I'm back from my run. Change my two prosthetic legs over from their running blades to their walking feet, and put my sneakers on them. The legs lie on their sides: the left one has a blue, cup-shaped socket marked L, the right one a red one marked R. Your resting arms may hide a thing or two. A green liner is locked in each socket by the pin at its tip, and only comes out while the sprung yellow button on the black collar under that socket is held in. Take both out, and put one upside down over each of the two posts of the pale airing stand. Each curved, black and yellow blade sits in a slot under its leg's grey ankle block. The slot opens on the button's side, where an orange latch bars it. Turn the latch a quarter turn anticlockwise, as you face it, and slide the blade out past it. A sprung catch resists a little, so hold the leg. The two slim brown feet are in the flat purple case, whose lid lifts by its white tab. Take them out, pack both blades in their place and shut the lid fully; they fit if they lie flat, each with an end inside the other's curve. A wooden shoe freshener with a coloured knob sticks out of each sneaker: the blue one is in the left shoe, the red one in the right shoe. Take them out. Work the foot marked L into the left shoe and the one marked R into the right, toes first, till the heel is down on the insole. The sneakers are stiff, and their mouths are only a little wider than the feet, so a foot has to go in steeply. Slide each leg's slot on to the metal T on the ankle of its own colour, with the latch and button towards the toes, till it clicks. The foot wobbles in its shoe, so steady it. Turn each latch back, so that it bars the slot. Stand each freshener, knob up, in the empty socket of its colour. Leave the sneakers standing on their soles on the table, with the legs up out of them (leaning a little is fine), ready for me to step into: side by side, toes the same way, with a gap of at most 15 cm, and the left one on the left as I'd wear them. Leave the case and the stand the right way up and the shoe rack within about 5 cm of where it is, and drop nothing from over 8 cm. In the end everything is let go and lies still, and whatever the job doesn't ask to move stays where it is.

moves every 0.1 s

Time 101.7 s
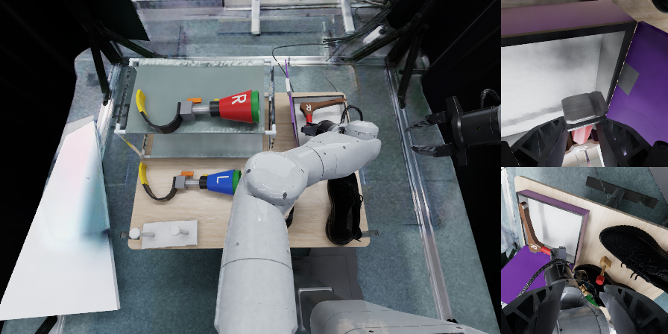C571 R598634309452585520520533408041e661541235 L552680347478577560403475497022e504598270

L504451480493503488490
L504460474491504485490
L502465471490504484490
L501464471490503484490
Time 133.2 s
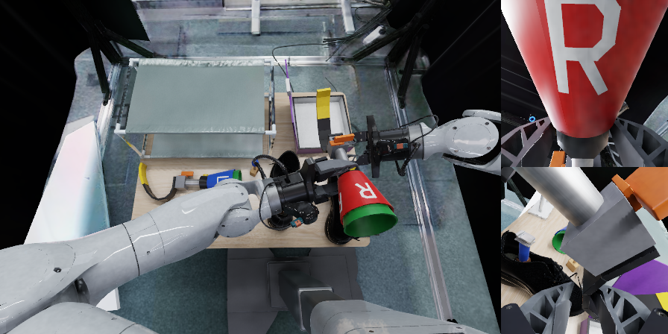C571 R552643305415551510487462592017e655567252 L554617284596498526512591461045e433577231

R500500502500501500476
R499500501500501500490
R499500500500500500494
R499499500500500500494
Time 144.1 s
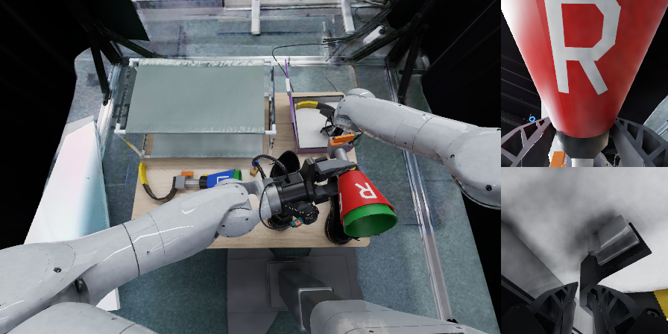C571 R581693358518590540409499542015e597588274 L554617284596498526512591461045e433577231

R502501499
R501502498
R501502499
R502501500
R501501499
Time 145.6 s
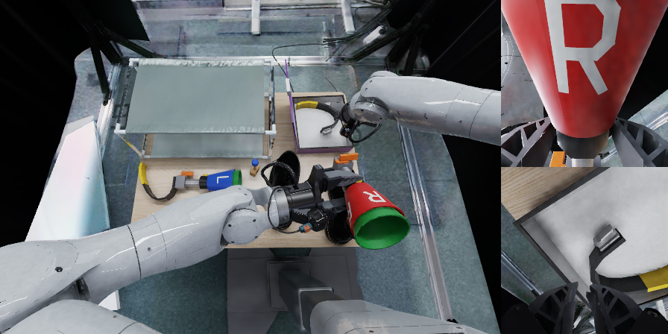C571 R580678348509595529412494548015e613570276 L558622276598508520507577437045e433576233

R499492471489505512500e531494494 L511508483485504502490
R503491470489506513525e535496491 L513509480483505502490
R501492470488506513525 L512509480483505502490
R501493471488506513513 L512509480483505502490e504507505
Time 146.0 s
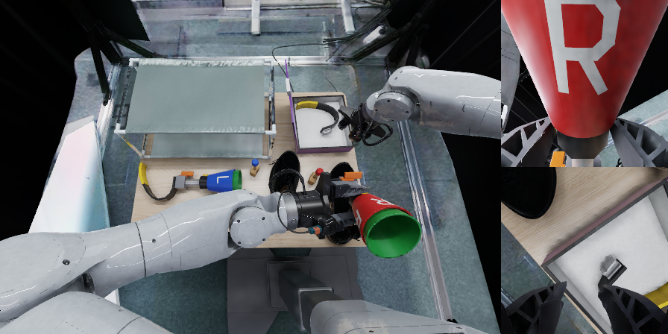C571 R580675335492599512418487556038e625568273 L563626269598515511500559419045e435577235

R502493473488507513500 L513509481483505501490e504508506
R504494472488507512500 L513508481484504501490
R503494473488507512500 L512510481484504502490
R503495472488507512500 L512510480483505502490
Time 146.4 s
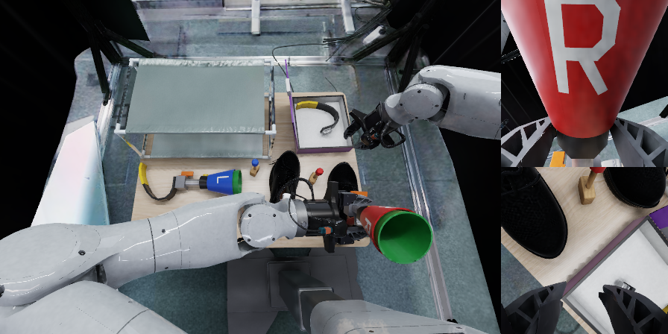C571 R581671324475597497428483567039e634568269 L568630261598519502494537407045e437580238

R504496472488507512500e524510485 L512510479482505501490
R504497471488507513500e524512484 L511511481483505502490
R503498471488507513500 L511512481483505502490
R505498470488507512500 L512511481483505502490
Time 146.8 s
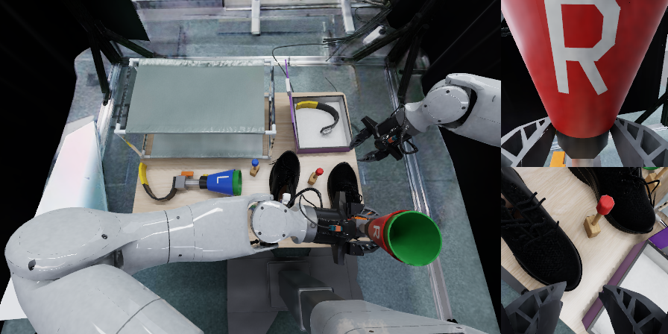C571 R581669313456588485438483577039e643572263 L572634253597520490488511401045e440582244

R504498470488507513500 L511511480483505502490
R505498469488506513500 L506506488491503501490e505510503
R505499468488506512500 L502503496e501507497
R504499467488506512500
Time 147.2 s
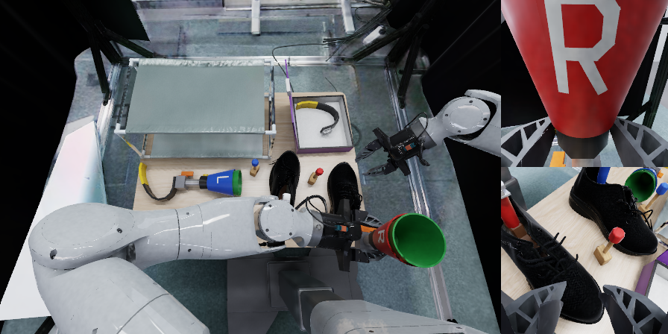C571 R582667300438575476449486585039e650575256 L575636249597520485485500401045e442585245

R504499465487506513500e517515479
R505500463488505513500e516516478
R504501462488505513500
R503501475492503508500
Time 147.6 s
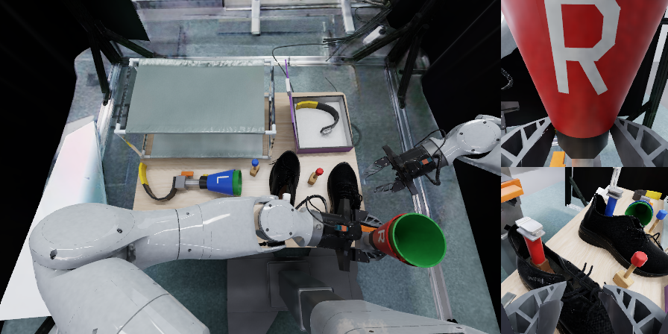C571 R583666287424558470457491590039e656580249 L575636249597520485485500401045e442585245

R503502476493503507500
R502500471492503509500
R504502469492502508500
R502502482495501504500
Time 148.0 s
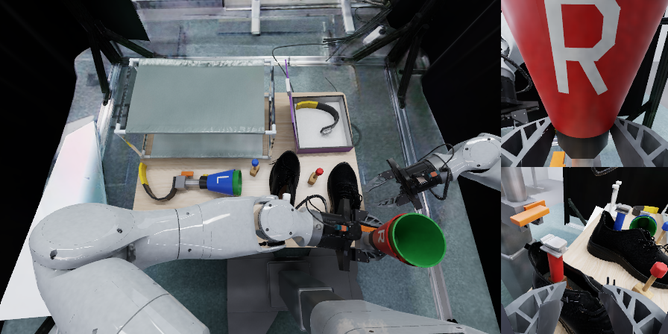C571 R583666278417546468461495592039e658581245 L575636249597520485484500401045e442585245

R502502485496501503500
R501500484496501504500
R502502483496501504500
R501501486497500503500e503508491
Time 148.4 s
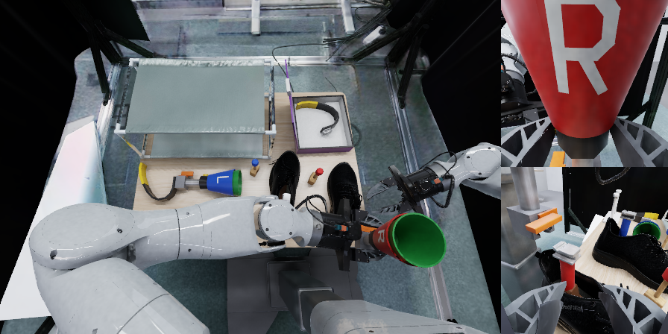C571 R584666273415540467463497593039e659583243 L575636249597520485484500401045e442585245

R502501488497500503500e503507492
R501501492497501503500
R502502493
R501501493498501501500
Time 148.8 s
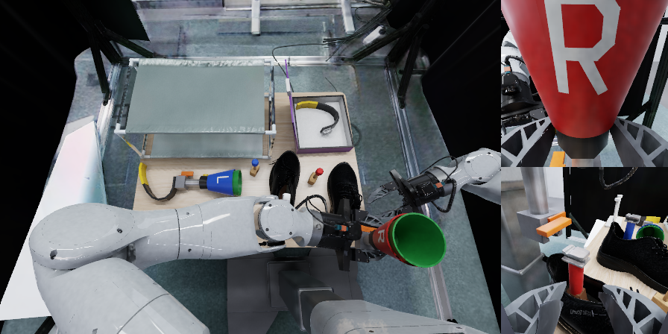C571 R584666270413537467464499593039e660584241 L575636249597520485484500401045e442585245

R501501492
R501501492498500502500
R501501493
R501502496
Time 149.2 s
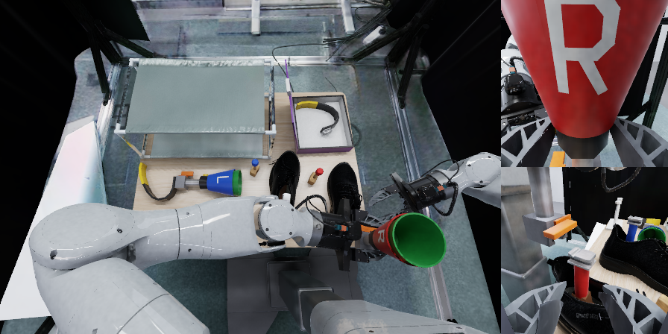C571 R584666268412534466464500593039e660585240 L575636249597520485484500401045e442585245

R500501498
R500501498
R500501498e501504496
R500501498e501504496
R501501498
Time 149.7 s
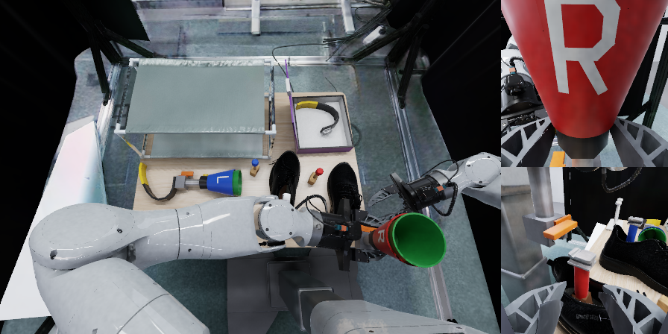C571 R584666268412534466464500593039e660585239 L575636249597520485484500401045e442585245

R501501498
R501501498
hold
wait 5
R491504496501499501500
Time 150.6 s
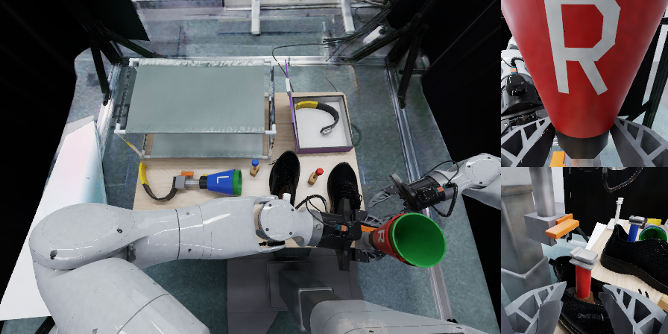C571 R584666267412534466464500593039e660586239 L575636249597520485484500401045e442585245

R483508493
R480507491500498501500
R485506492500498501500
R488504494
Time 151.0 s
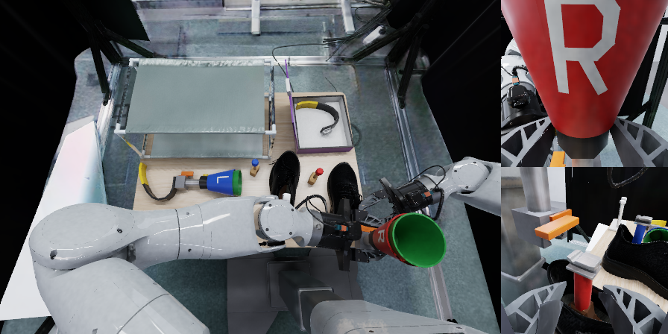C571 R577669265413534465462498593039e659588240 L575636249597520485484500401045e442585245

R490504494
R492503495
R493503496e499507497
R493502497e499507496
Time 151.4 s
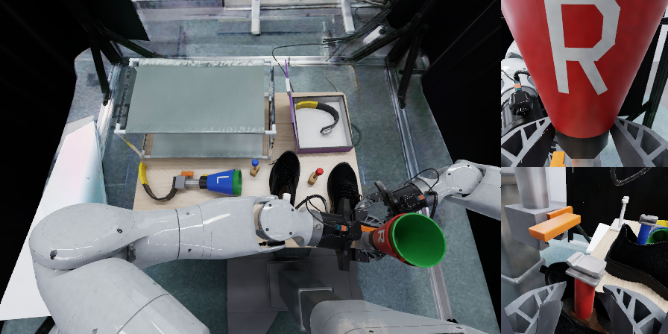C571 R575670263413534465462498592039e658589240 L575636249597520485484500401045e442585245

R492502497
R493502498
R494501498
R497500499500500500495
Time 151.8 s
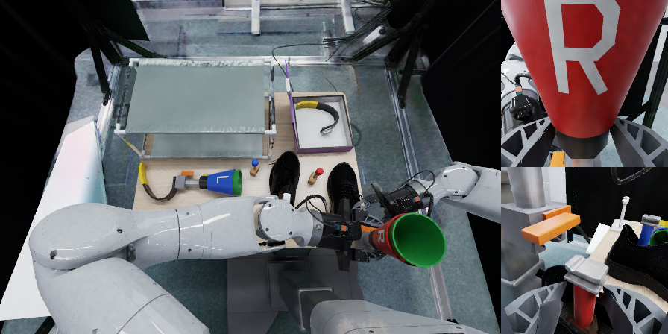C571 R573671262413534465462498592038e658590240 L575636249597520485484500401045e442585245

R498500500500500500495
R499500500500500500494
R499500500500500500494
R499500500500500500494
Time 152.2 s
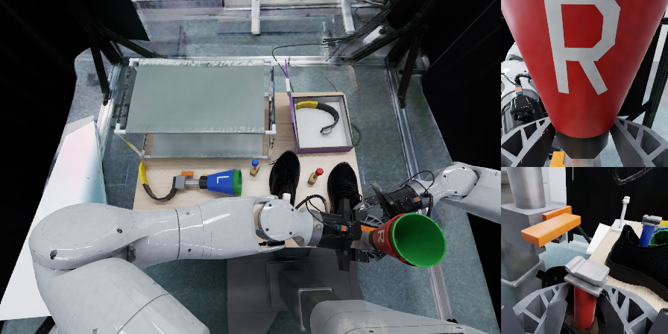C571 R572671262413534465462498592030e658591240 L575636249597520485484500401045e442585245

R499500501500500500494
R499500501500500501494
R499500501500500501494
R500500500500500500494
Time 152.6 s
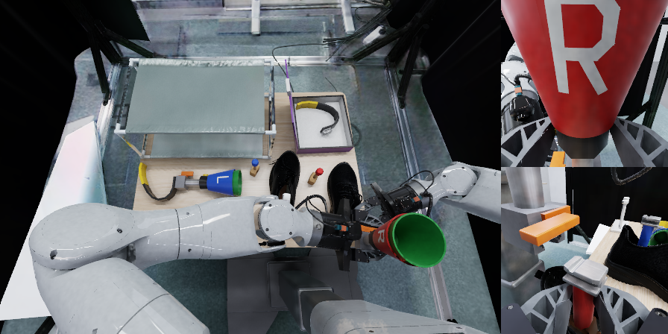C571 R572671262413533465462498592022e658591240 L575636249597520485484500401045e442585245

R500500500500500500494
R500500500500500500494
R500500500500500500495
R500500500500500500495
R500500500500500500507
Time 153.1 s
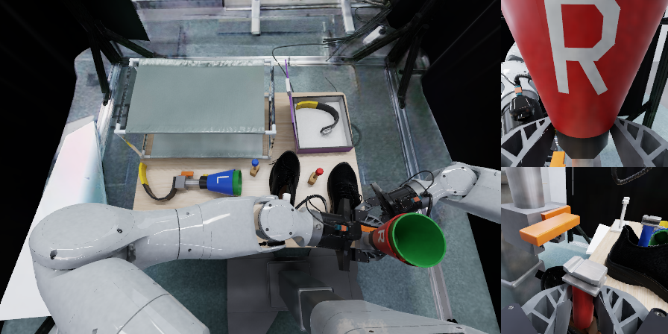C571 R572671262413533465462498592021e658591240 L575636249597520485484500401045e442585245

hold
hold
hold
L500504502
L501506503
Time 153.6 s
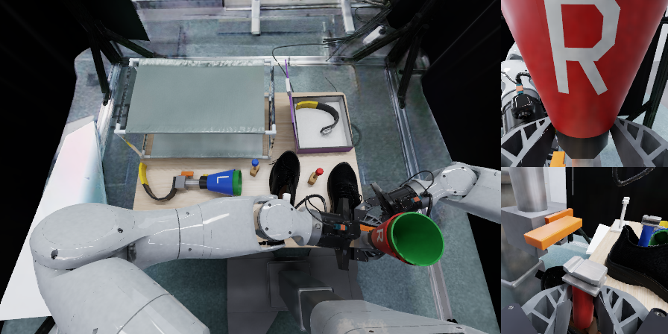C571 R572671262413533465462498592021e658591240 L575637250597520485485500401045e442585245

L502506503500499500490
L502502501
L501502501
L501503501501499499490
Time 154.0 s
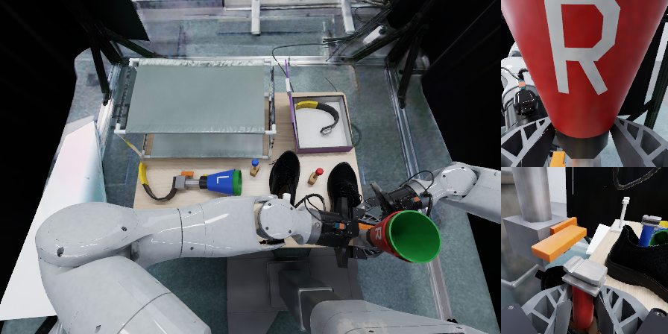C571 R572671262413533465462498592021e658591240 L575639251597520486486501401045e443586246

L502505502
L502505501
L501503500
hold
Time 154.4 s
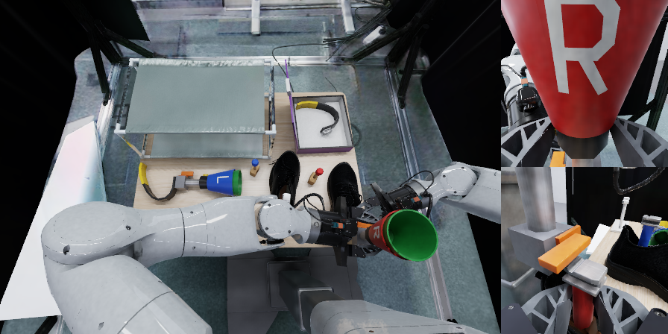C571 R572671262413533465462498592021e658591240 L575640252597520487487501401045e444587246

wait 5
L501500503500499500490
L502500505
L502500506499499501490
L501499507
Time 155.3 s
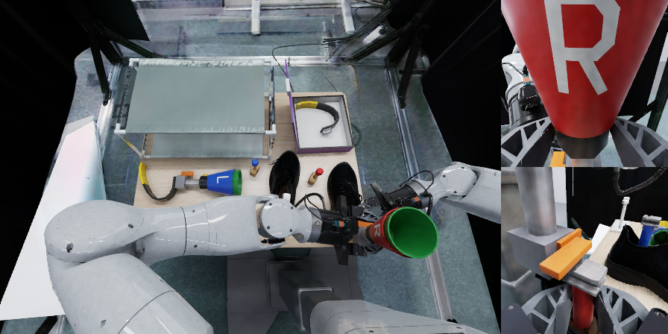C571 R572671262413533465462498592021e658591240 L576640253597520488488500401045e444587247

L501498508
L501499508
L501499510
L501499513502500499490
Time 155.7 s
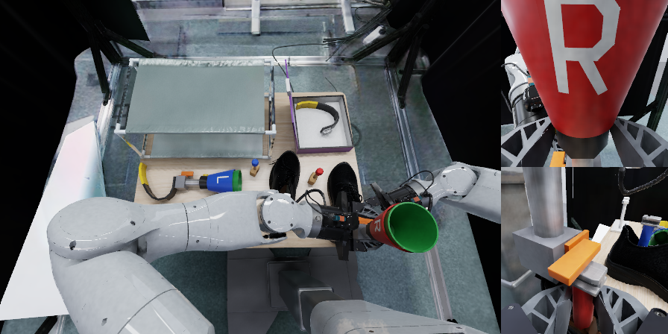C571 R572671262413533465462498592021e658591240 L576640256597520488488500401045e445587248

L501499516503499500490
L501499512
L501499510502500500490
L501499509
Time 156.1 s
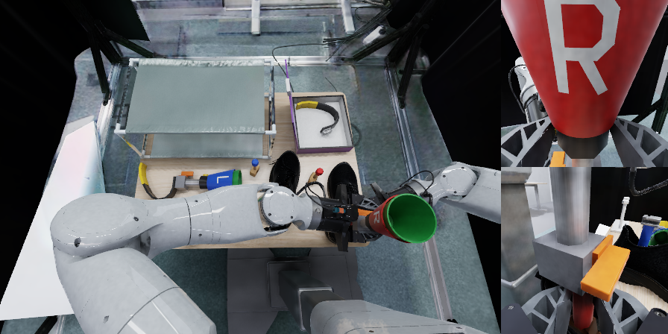C571 R572671262413533465462498592021e658591240 L577640260597520488488502401045e446587249

L501499508
L501499509502500500490
L500499511
L500500512e500503499
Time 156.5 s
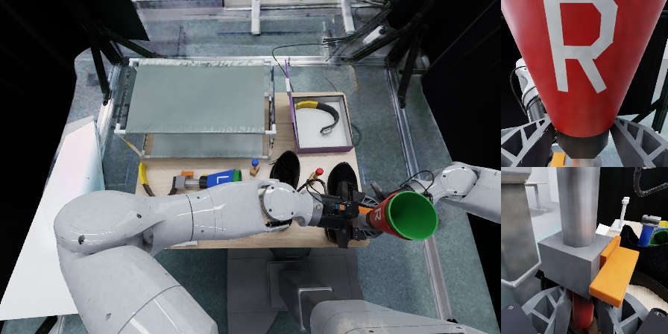C571 R572671262413533465462498592021e658591240 L577640262597520488487503401045e447587250

L500500509499499500490e500503498
L500500505496499500490
L500500503
hold
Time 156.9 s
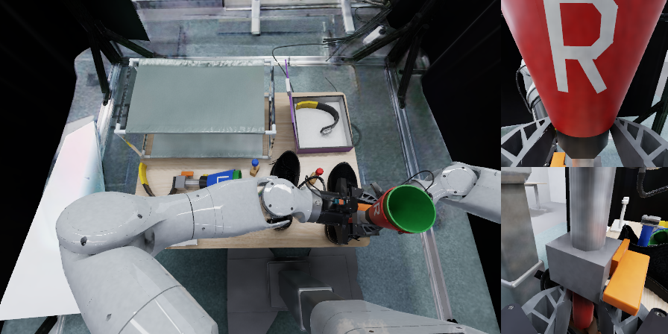C571 R572671262413533465462498593021e658591240 L577640263597520488488500401045e447588250

hold
hold
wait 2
R500500500500500500514
R500500500500500500514
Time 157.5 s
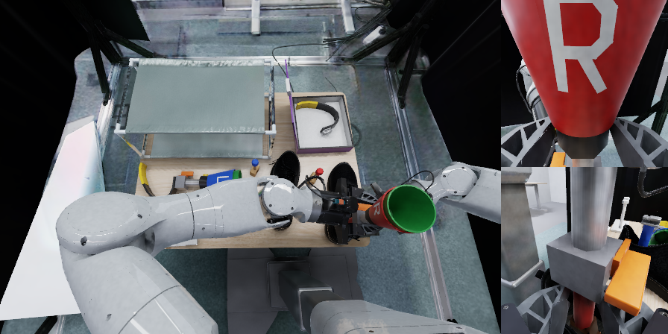C571 R572671262413533465462498592030e658591240 L577640263597520488488500401045e447588250

R499500500500500500509
hold
hold
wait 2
R513495506
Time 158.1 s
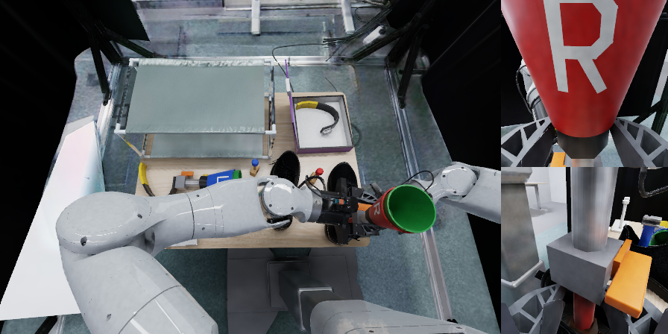C571 R573671262413533464461499592035e658590239 L577640263597520488488500401045e447588250

R526490511
R530487519501505500500
R526484521501508500500
R518484519500510500500
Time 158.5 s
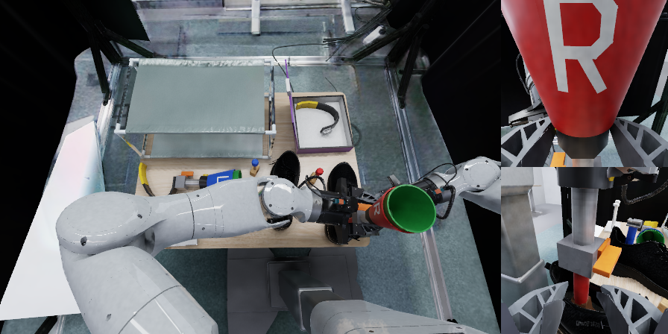C571 R583665268410533470468499595035e661587237 L577640263597520488488500401045e447588250

R511485519500512500500
R498493509500508500464
R490501501500503500464
R489498497500500500480e500504496
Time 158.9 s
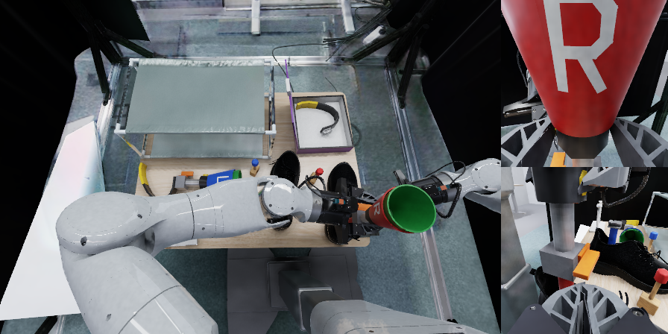C571 R582663271408533478477499597000e663585234 L577640263597520488488500401045e447588250

R493495497e502502494
R497489499
R500488500
R500486502
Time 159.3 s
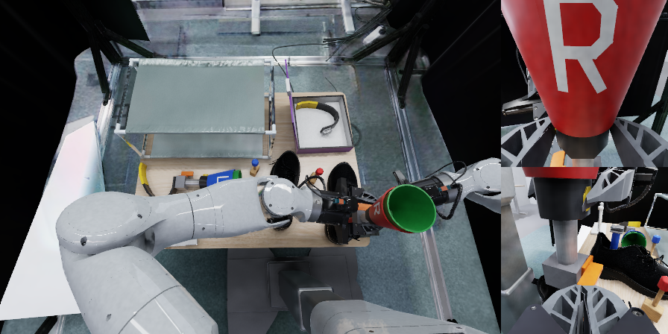C571 R580660270408533478476500597000e664584232 L577640263597520488488500401045e447588250

R498485502
R495486503
R493487503
R493491503
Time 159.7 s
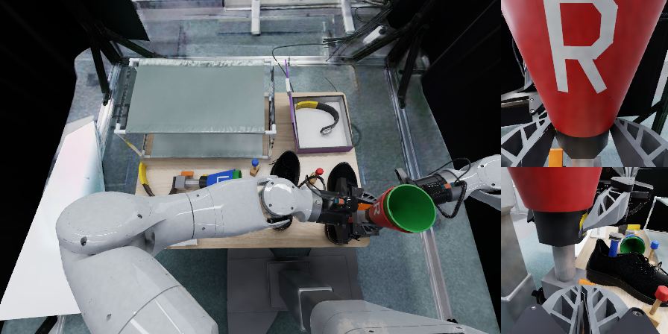C571 R578655270408533478476500597000e665582231 L577640264597520488488500401045e447588250

R493494503
R493495503
R492495503
R495496502
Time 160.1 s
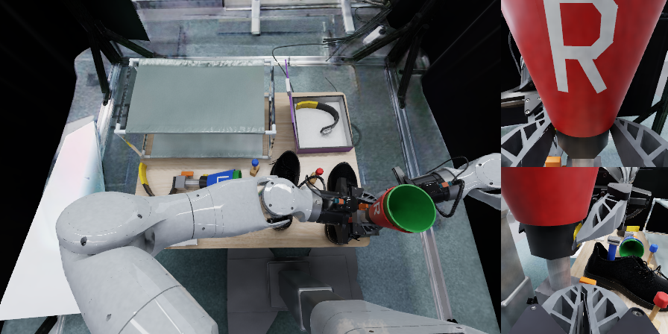C571 R576654271408533478477500597000e665582231 L577640264597520488488500401045e447588250

R498498502
R506495504
R512493505
R515494506
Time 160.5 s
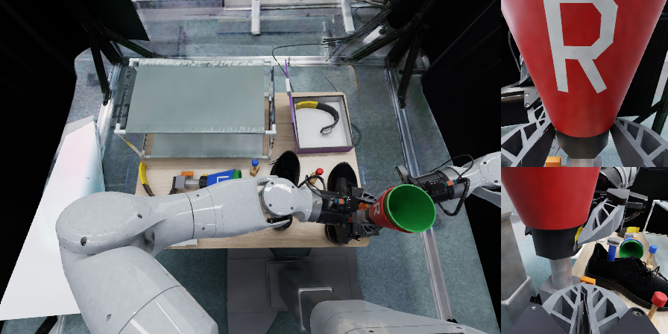C571 R579653271408533477476500597000e665581231 L577640264597520488488500401045e447588250

R509496505
R508496504
R508496504
R509497505
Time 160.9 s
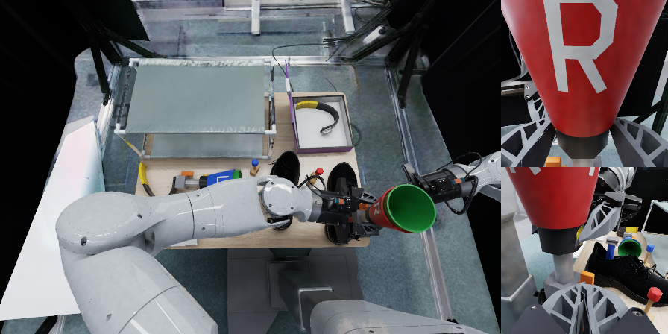C571 R581651272408533477476500597000e666581230 L577640264597520488488500401045e447588250

R508496504
R508496504
R507497504
R507497504
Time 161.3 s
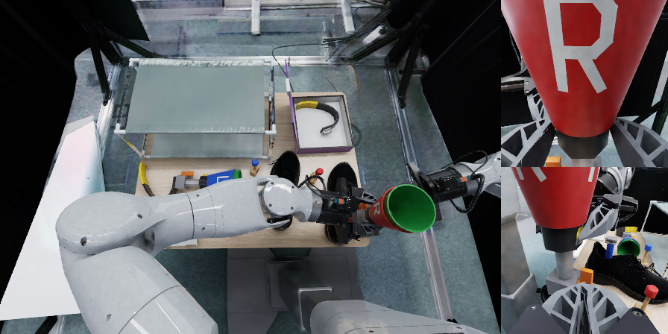C571 R584651273408533477476500597000e666580229 L577640264597520488488500401045e447588250

R505498503
R503498503
R501498502
R501499502
R501499502
R501499501
R501499501
R501499502
R501499502
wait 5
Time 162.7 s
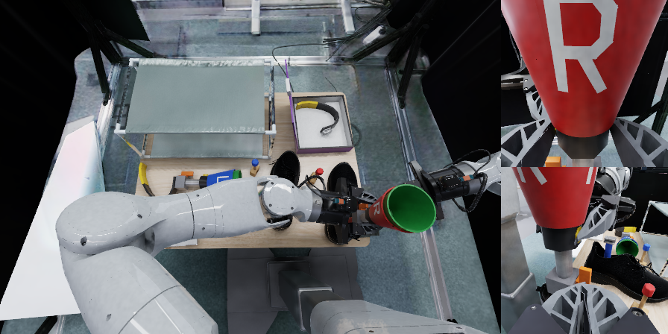C571 R585650273408533478477499597000e666580229 L577640264597520488488500401045e447588250

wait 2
R498493513498503498526
R496486526497506497526
R495482533497506497517
R496489521498504498500
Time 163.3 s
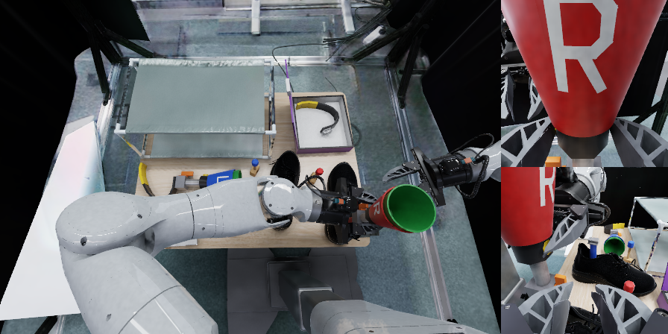C571 R584645283408536483484504599025e666578231 L577640264597520488488500401045e447588250

R494480524498505497500
R492469533496507495500
R489454530498506495500
R487448518498504495500
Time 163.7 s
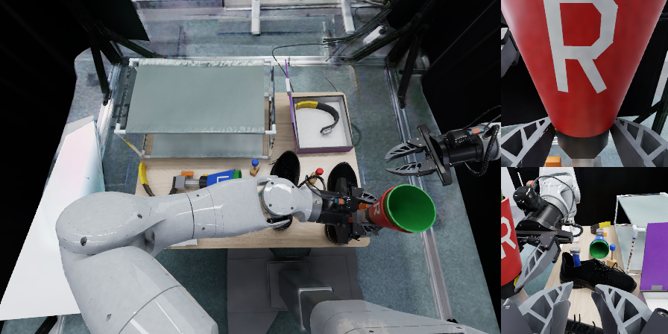C571 R581632293410541489493512599025e666575232 L577640264597520488488500401045e447588250

R487445502499500496500
R486446490500497496500
R484454474499493495500e504493491
R482460464499491494500e503496493
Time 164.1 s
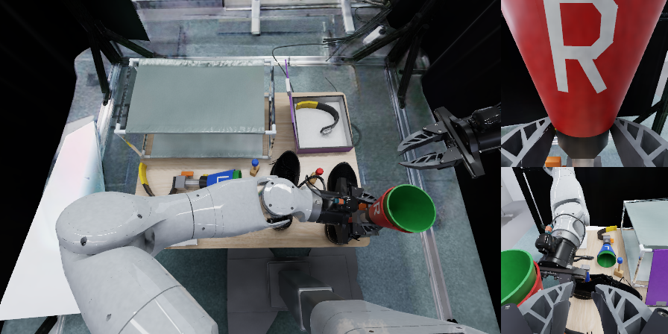C571 R575612287414547483489515598025e667571230 L577640264597520488488500401045e447588250

R485477468499492496500
R490489478500494498500
R494495485499496498500
R496495487500497498500
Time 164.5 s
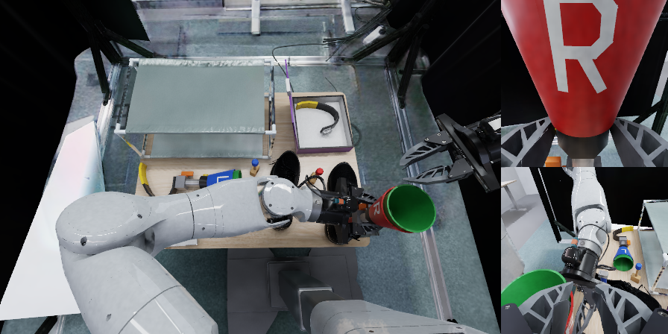C571 R571606278417550476481517597025e668570229 L577640264597520488488500401045e447588250

R496496490500497498500
R497497492500498498500
R497498493500498499500
R497499493500498499500
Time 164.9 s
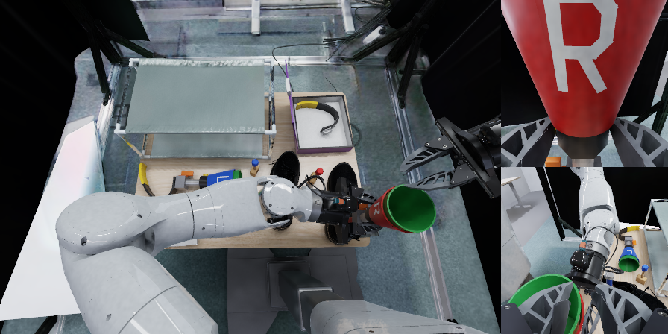C571 R570605275419551473479517596025e668569229 L577640264597520488488500401045e447588250

R497499493
R497498493499498499500
R498498495
R499499498
